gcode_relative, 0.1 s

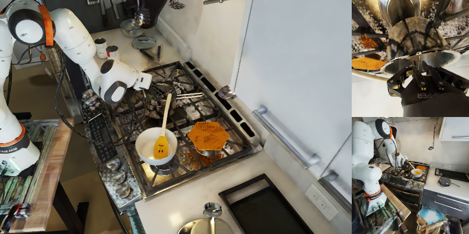R 619 257 133, 64 28 -72, -27 95 14, 27. Camera 608 -735 978, 5 70 -71, 100 -8 0

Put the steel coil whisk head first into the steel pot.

G91 G1 X-1.1 Y-0.6 Z5.4 A0.0 B0.0 C0.0 S26.5
